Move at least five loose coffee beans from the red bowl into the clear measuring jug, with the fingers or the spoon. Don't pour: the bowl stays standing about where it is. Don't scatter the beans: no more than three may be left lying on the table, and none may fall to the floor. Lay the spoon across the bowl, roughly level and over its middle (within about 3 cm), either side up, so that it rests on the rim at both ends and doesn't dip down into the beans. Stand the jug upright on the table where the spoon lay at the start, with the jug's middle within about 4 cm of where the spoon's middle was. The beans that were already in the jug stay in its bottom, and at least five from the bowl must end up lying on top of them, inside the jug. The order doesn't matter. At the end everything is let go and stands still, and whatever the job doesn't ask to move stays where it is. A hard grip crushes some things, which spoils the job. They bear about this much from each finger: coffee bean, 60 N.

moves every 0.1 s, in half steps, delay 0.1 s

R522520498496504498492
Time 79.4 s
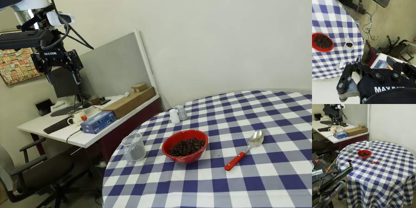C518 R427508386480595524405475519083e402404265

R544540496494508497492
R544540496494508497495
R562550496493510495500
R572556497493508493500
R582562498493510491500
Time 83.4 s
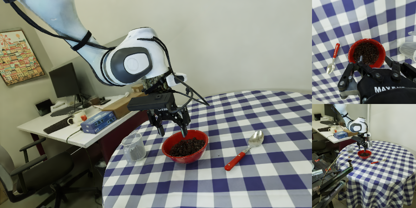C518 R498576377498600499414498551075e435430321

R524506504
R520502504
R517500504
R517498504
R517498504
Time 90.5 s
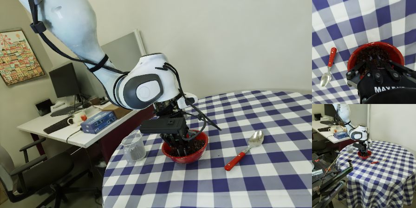C518 R501593374499600499414500551015e442441327

R504498504
R504498504
R504500504
R504500502
hold
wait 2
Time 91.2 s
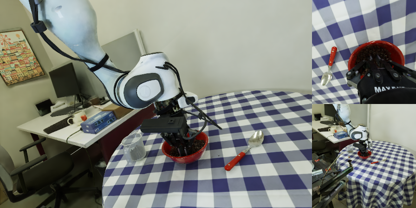C518 R502593375500600499414500551015e441440326

R498474500
R498446500
R485406508
R473372511
R440362520
R410366527
R394398528
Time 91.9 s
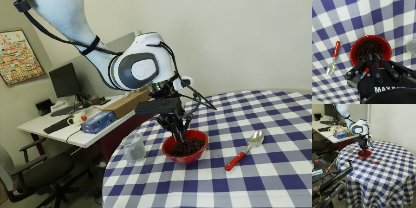C518 R499575381498600501414498551015e435432322

R392428527
R400452522494502499490
R432472505494502497490
R436486508496502496490
R435492512496502496490
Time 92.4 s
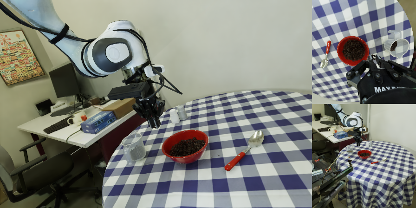C518 R482565388498600501414498550015e425424319

R424496522496502496490
R439496516496502496490
R434498521
R434502521
R432504521
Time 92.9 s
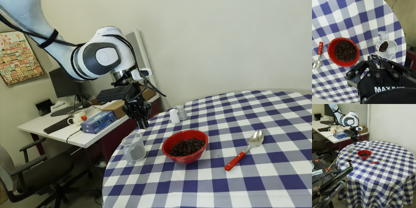C518 R470566394497600500414498551015e421424321

R436506520
R447514515
R461518510
R473522507499502494490
R480524506499502494490
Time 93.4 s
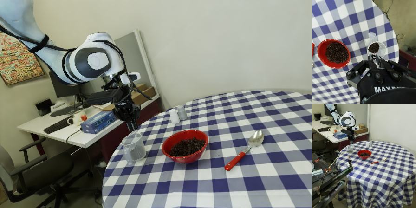C518 R460567398496600499414498551015e418424322

R485524508499502494490
R487522509501502492490
R487522511501502492490
R487520513501500492490
R489520513501500494490
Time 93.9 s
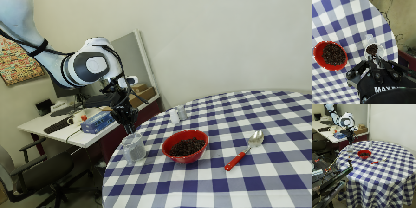C518 R457569398496600498414498551015e417425323

R493516511501500494490
R499512510503502494490
R501510510503502494490
R501508510503502494490
R501510508501502494490
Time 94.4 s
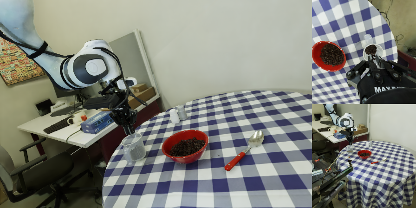C518 R456570399497600498414498551015e416426324

R501510506501502494490
R500508502
R500504500
hold
R504496496
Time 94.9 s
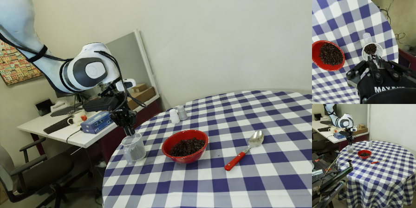C518 R456572400499600499414500552015e416426325

R504496496
R504496496
R502496496
R498496498
R498496498
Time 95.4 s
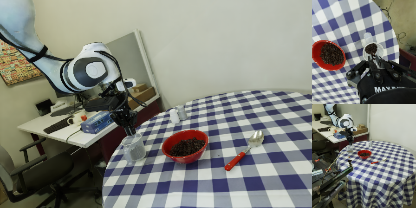C518 R457572400500600499414500552015e416426325

R498496498
R498496498
R498496498
R498496498
R498496498
R500496498
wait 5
R498518496
R495532494
R495538494
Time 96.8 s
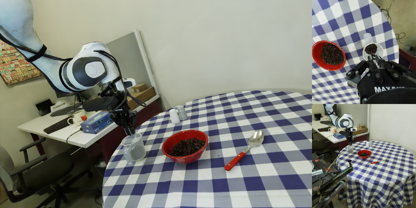C518 R456572399499600499415500552015e416426325

R496542500
R496544504
R497542508
R497540508
R497538510
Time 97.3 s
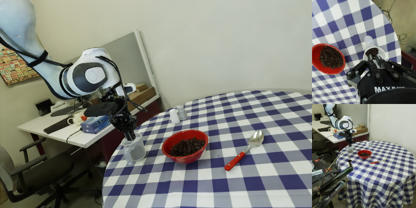C518 R455576397500600498414501551015e416428327

R499538510
R499538510
R499532510
R499526512
R499520512
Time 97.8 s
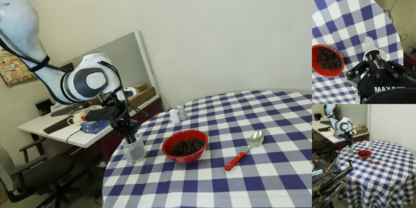C518 R455580396501600497414502551015e416429328

R501518514
R501516514
R501516514504500504514
R501516512502500502508
R503512510502498502508
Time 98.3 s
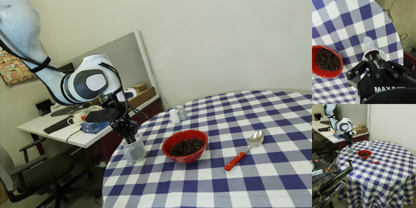C518 R455581397500600498415501552022e417430329

R505508510
R503504506
hold
hold
hold
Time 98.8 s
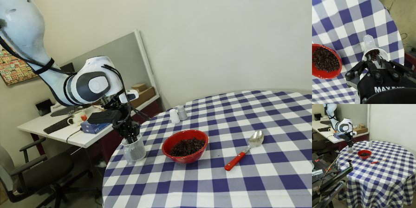C518 R455582398499600499414500551022e418431330

R498496498
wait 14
R498500496
R498500496
hold
hold
hold
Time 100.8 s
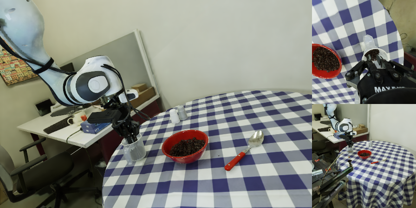C518 R455582398499600499414500551022e417430329

hold
R500474500
R500446500
R508406495
R515374490
R542402480
R565440469
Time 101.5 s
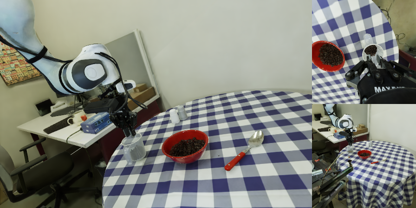C518 R457568399499600500414499551022e417425324

R583482462
R594516459496500498540
R599532462496500498540
R599538468496500498540
R573534485498498498540
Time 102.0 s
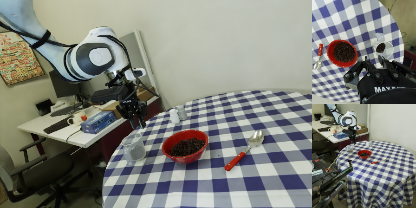C518 R471565391499600499415499552042e420422319

R576534495498498498533
R582536498500498498525
R596538495500500500516
R580534498500500500508
R582538496
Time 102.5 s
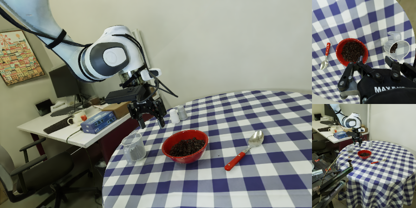C518 R484569386500600499414500552076e426425321

R580538496
R578538498
R574536499
R564534502
R555532505
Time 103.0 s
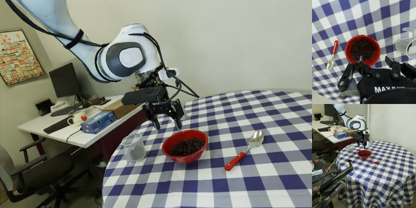C518 R497572382500600498414501552076e431429322

R545528508
R537526508
R533524509
R531524509
R529524509
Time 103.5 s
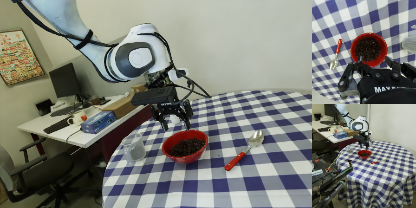C518 R502574381500600498414501551076e435432323

R529524509
R527524509
R523522510
R517520510
R513518513
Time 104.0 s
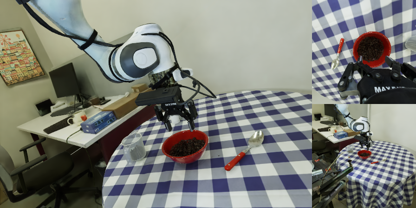C518 R505574380500600498414501551076e436433323

R511518513
R511518513
R511518511
R511516509
R511512507
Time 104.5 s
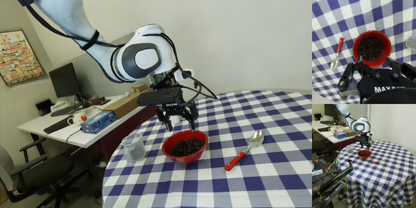C518 R505576381500600499414500551076e437434324

R507506505
hold
hold
R496496498
R496496498
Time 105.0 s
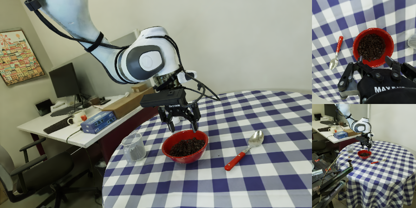C518 R506577382499600499414500551076e438436324

R496496496
R498496496
R498496496
R498496496
R498496496
R498496496
R498496496
R498496496
R496496496
R498496496
R498498496
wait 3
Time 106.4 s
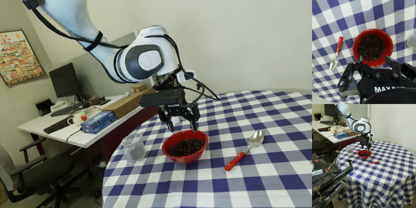C518 R506577382499600499414500552076e438435324

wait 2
R502520502
R502538502
R502560504
R505576506
R509580509
R513572513
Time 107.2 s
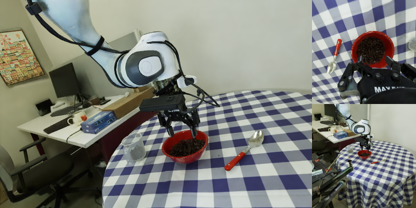C518 R504583380498600497414500552076e439438326

R518562516
R520552520
R520544520
R518542520
R518540518
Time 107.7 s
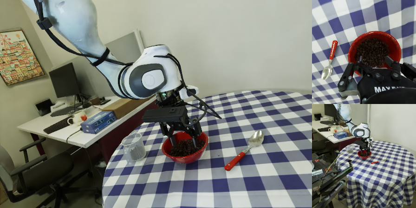C518 R504590380498600497414500552076e441442328

R518540518
R518540518
R518536518
R516530519
R516524517
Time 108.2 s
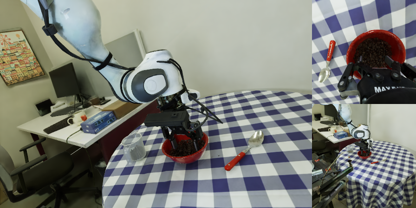C518 R504593380498600497414500552076e442445329

R516520517
R516518517
R516518517
R513518513
R509516509
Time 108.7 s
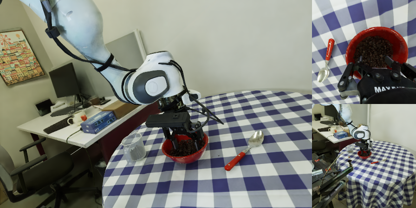C518 R505595381499600498414500552076e443446330

R505510506
R502504504
hold
hold
hold
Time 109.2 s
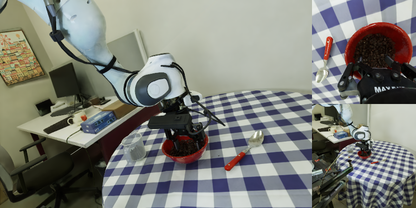C518 R506596382499600499414500552076e444447330

hold
R500494498500500500492
R500488498500500500492
R500488498500500500482
R495490494500500500488
R495490494498500500478
R493492491498500500487
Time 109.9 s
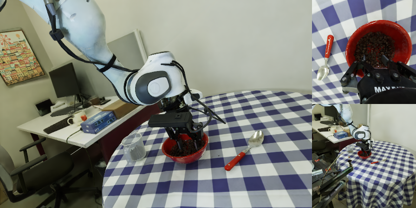C518 R507594383500600500414500551055e443447330

R493492491498500500475
R491494489498500502484
R491494489498500502474
R491494489498500502480
R491496487498500502489
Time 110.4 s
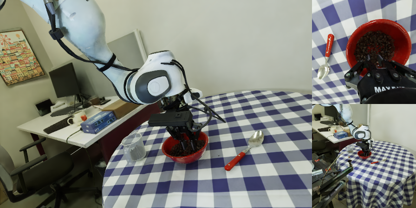C518 R507594384500600500414500551023e443447330

R491496487496500502494
R489498487
R489498487
R489498487
R489498487
R489498487
R491496489
R491496489
R491496491
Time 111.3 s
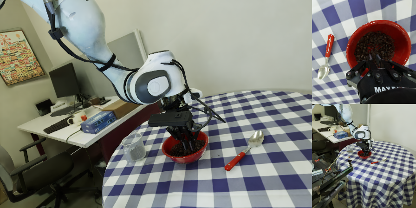C518 R507594383500600500414500551016e443447329

R491496491498500502483
R493498493498500500483
R498498496498500500484
R500498500500500500485
R500498502500500498485
